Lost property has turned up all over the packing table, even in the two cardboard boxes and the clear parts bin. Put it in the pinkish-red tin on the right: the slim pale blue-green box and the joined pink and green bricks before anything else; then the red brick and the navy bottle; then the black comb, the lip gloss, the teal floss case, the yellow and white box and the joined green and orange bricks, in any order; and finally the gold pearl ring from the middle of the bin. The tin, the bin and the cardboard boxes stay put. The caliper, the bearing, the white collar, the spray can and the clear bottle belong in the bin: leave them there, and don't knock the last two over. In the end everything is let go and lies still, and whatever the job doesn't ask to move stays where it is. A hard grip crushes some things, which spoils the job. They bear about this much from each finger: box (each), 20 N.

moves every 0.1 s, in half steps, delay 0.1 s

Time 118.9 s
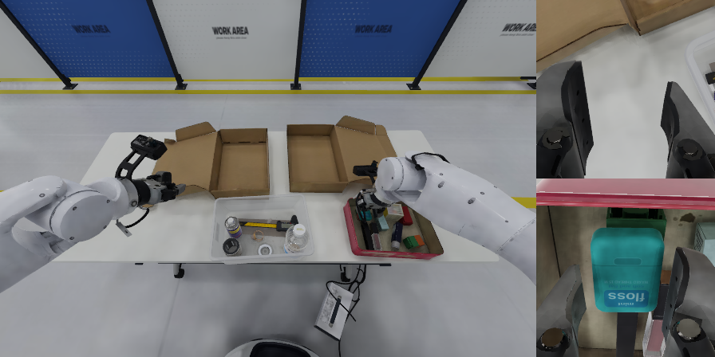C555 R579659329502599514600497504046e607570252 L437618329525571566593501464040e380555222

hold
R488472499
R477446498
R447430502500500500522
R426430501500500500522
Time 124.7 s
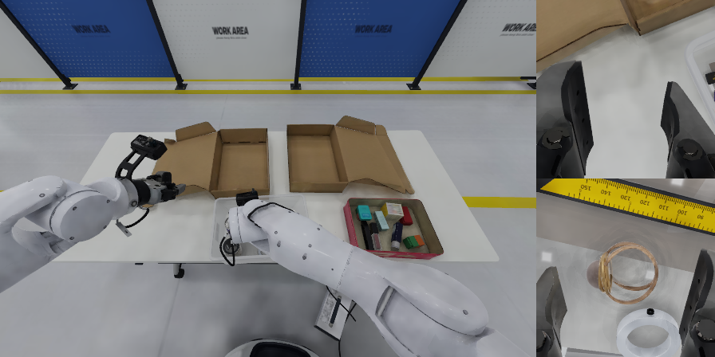C555 R490667311497596527598498520067e556590252 L437618329525571566593501464040e380555222

R498506499498500499494
R497502500500498500494
R499500502500498500488e494510491
R499500502500500500488e494510491
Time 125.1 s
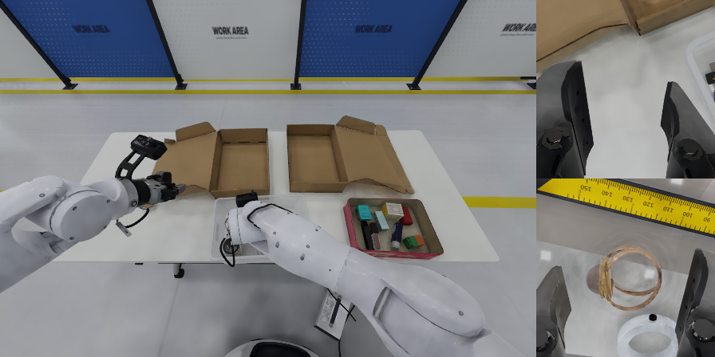C555 R490668312498596527598496521059e556591252 L437618329525571566593501464040e380555222

R495502494499502502488
R497500498500500500488
R500500503500498500488
R500500503500500500488
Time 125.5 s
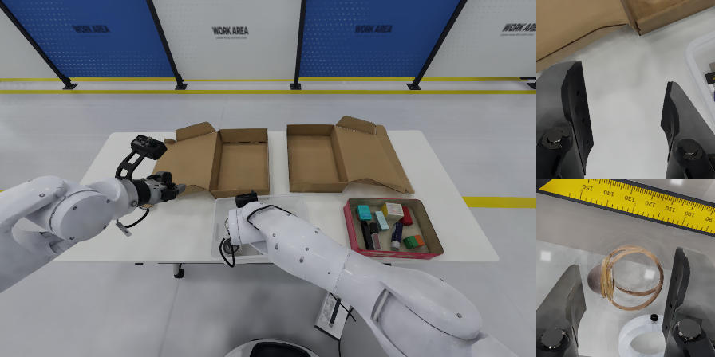C555 R489668311497596526598498521041e555592251 L437618329525571566593501464040e380555222

R502500501500502500488
R500500497500500500488
R500500497500500500494
R500500500500500500494
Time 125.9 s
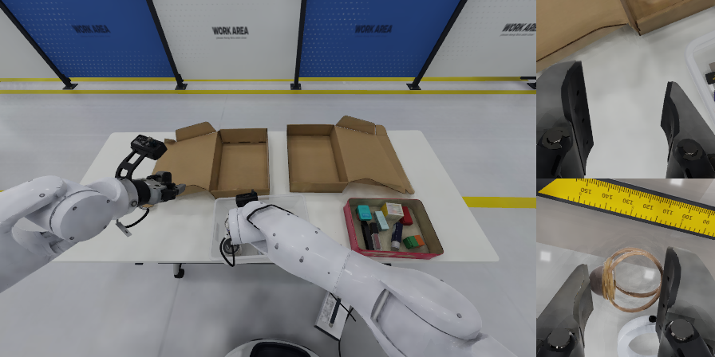C555 R489668311497596526598497521037e555592251 L437618329525571566593501464040e380555222

R502500501500500500494
R502500501500500500504
R504480505
R509458509
R524432522500500500500
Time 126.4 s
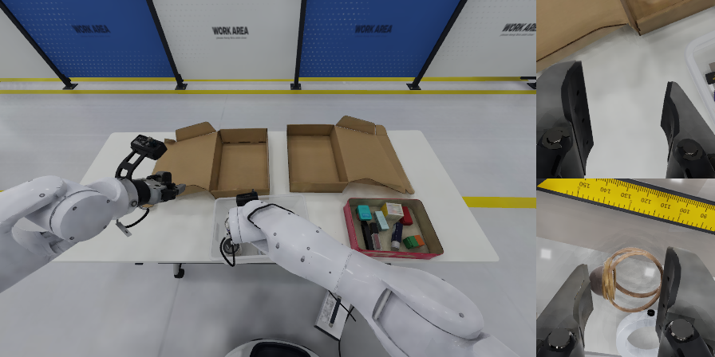C555 R490665311497597525598498520037e558590253 L437618329525571566593501464040e380555222

R538420529
R559418537498502499500
R571422535496502499500
R571440531497504498500
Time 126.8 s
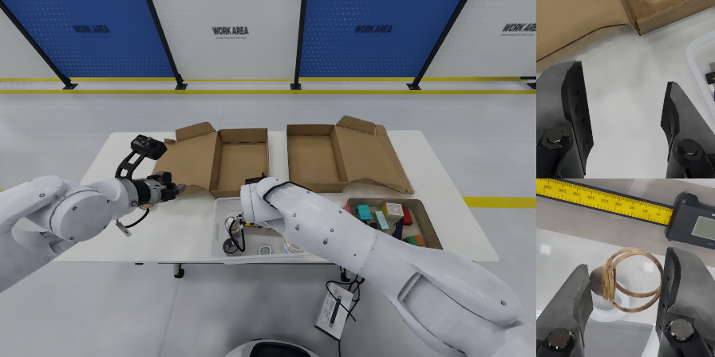C555 R502650317498597522598497519038e566584257 L437618329525571566593501464040e380555222

R564454524
R550468513498502499500
R554472514
R560472513499502502500
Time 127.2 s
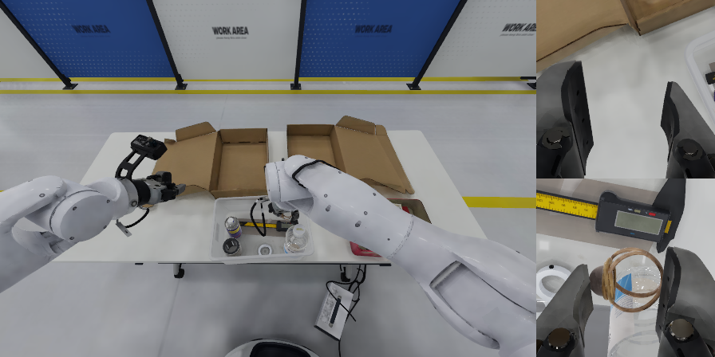C555 R513643320500598521598496517038e576579260 L437618329525571566593501464040e380555222

R549480510e544470507
R547482509500502500500e543466506
R564482511501502496500
R550488509
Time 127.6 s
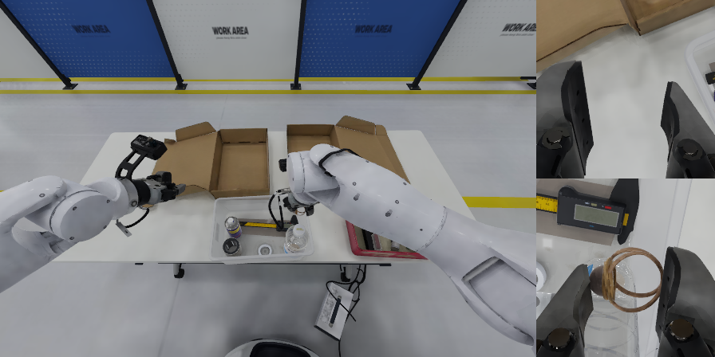C555 R525640322500598520599496515038e585575260 L437618329525571566593501464040e380555222

R548490505500502500500
R557490503502502501500
R554492507e543474494
R550496501500504500500e541470495
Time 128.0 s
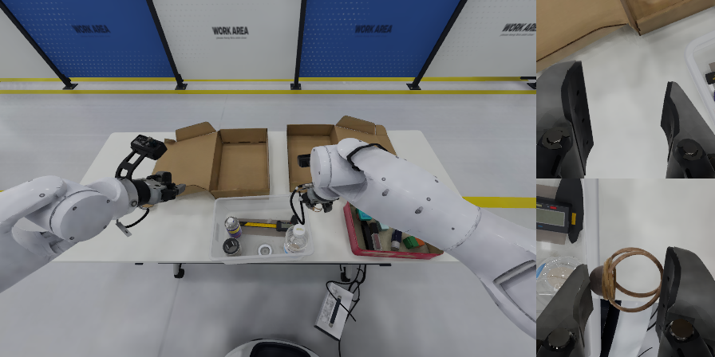C555 R535638323500598520599498513038e594573258 L437618329525571566593501464040e380555222

R567494506
R551498504501504498500
R543500501503504500500
R556500501503504502500
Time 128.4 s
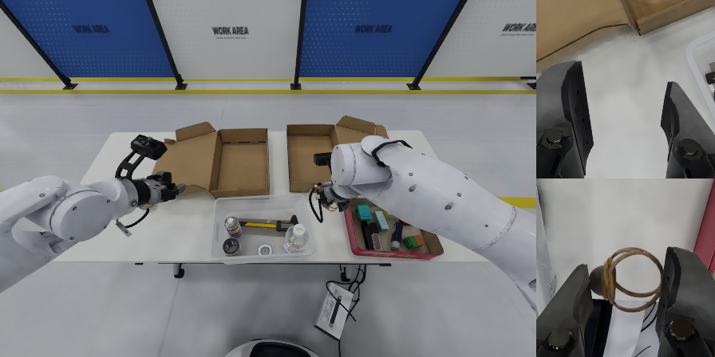C555 R546637323502598521599496511038e601569255 L437618329525571566593501464040e380555222

R555502502e539484483
R552506500503504500500e534484483
R562508500504504498500
R553508498
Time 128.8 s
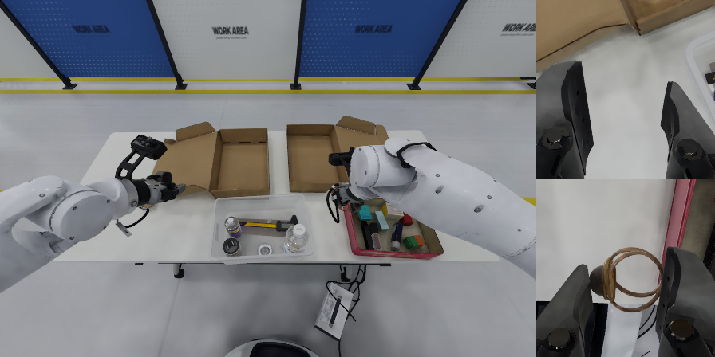C555 R558639324502597523600496507038e608568251 L437618329525571566593501464040e380555222

R550512496502504501500
R557514496506504502500
R547512496503506500500
R539514493502504501500
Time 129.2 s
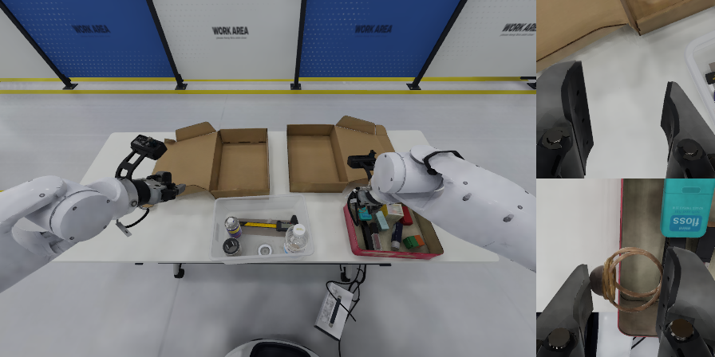C555 R569641323503597525600496503038e615568246 L437618329525571566593501464040e380555222

R552518495506504502500
R553520494504506501500
R546524491503506500500
R549528493506506502500
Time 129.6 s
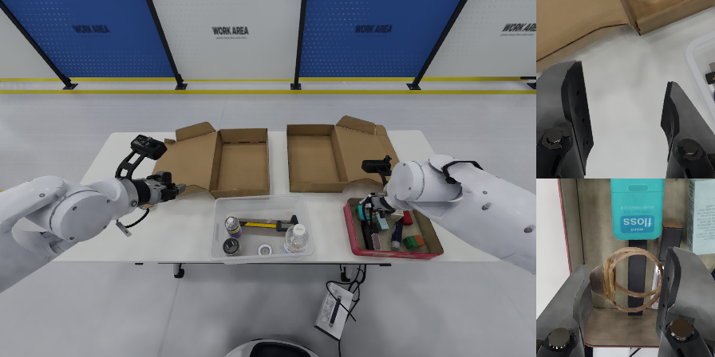C555 R578644323503596528600497500038e619569240 L437618329525571566593501464040e380555222

R545524492504506501500
R540528489
R537532492502502501500
R541532490
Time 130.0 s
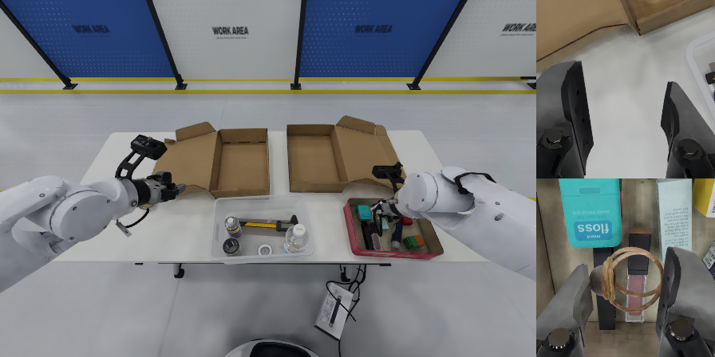C555 R587650321504595530600497497038e622571236 L437618329525571566593501464040e380555222

R529530491
R522526493
R519526494
R515520496
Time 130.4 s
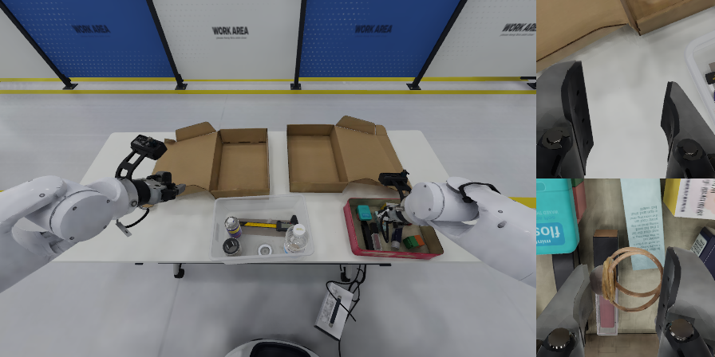C555 R592656320504595530600497497038e624572234 L437618329525571566593501464040e380555222

R512514496
R510514497
R507514497
R504516498
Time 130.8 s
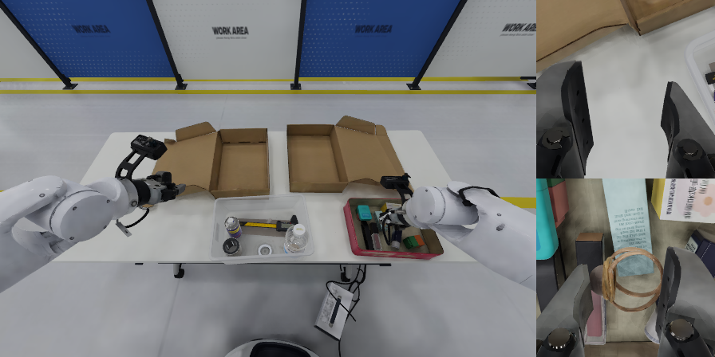C555 R594658319504595530600497496038e624573233 L437618329525571566593501464040e380555222

R504516498
R501512498
R498506499502500501514
R497500500502500501511
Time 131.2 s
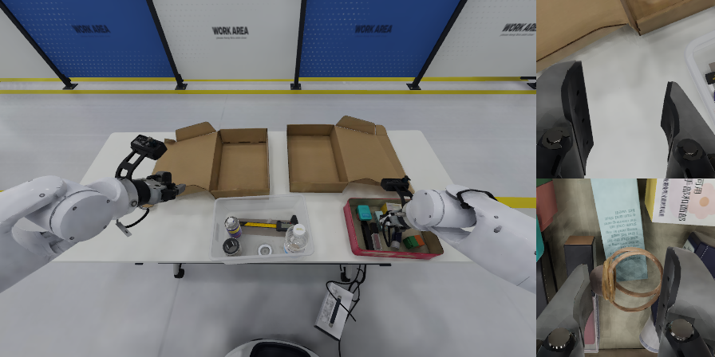C555 R595660319504595530600497496040e624573233 L437618329525571566593501464040e380555222

R498500499500500500507
hold
hold
hold
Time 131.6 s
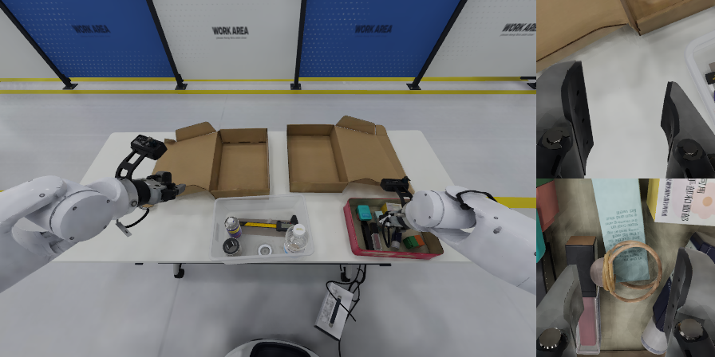C555 R594660319504595530600497496048e624573232 L437618329525571566593501464040e380555222

R500480500
R498460499
R499428502
R499404502
R499388504
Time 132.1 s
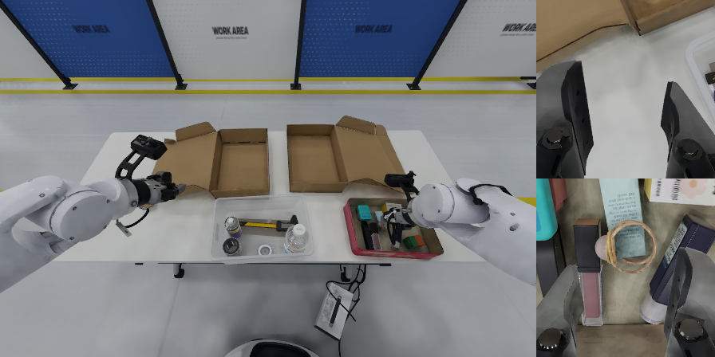C555 R594648318504596529600497496048e626569231 L437618329525571566593501464040e380555222

R499384502
R499428502
R499472504
hold
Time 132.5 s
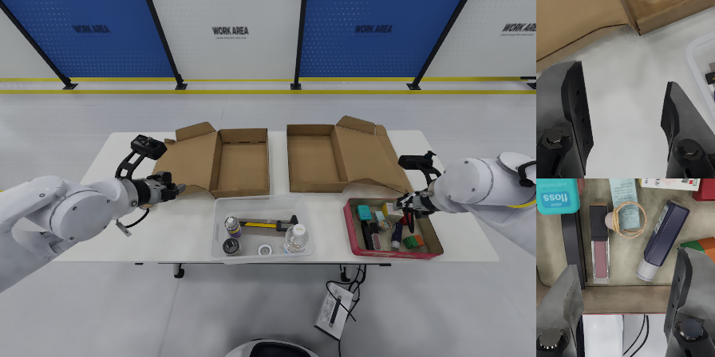C555 R594634318504595531600497496048e629563230 L437618329525571566593501464040e380555222

hold
hold
hold
hold
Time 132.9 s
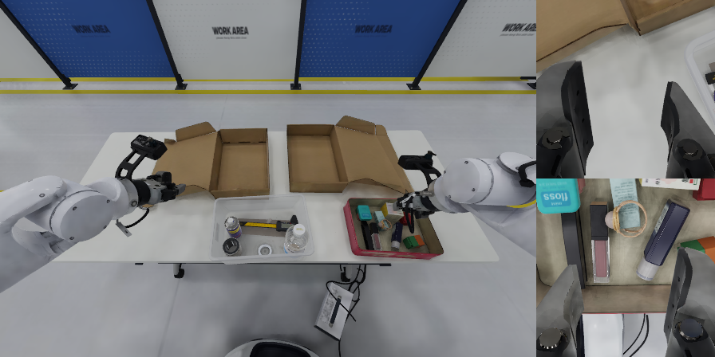C555 R594634318504595531600497496048e629563230 L437618329525571566593501464040e380555222

hold
hold
hold
hold
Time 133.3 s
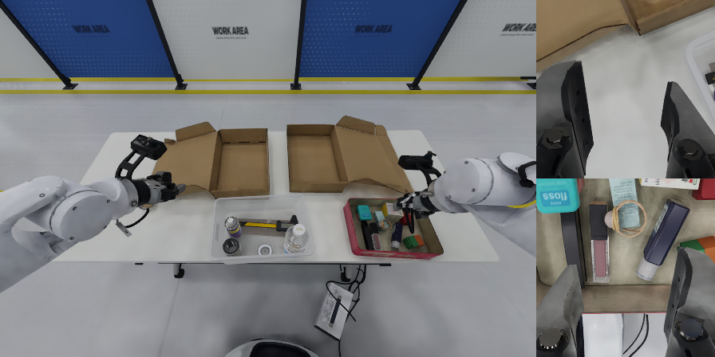C555 R594634318504595531600497496048e629563230 L437618329525571566593501464040e380555222

hold
hold
hold
hold
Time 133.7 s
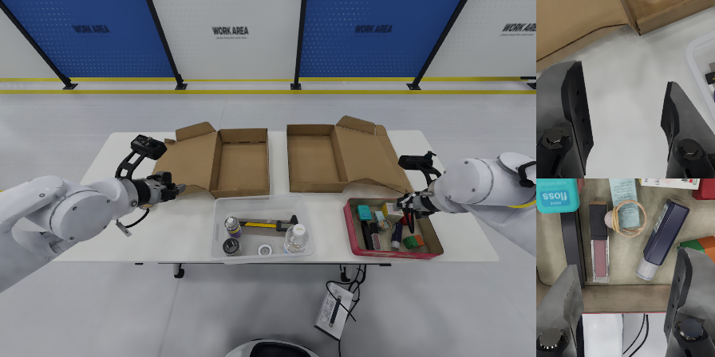C555 R594634318504595531600497496048e629563230 L437618329525571566593501464040e380555222

done
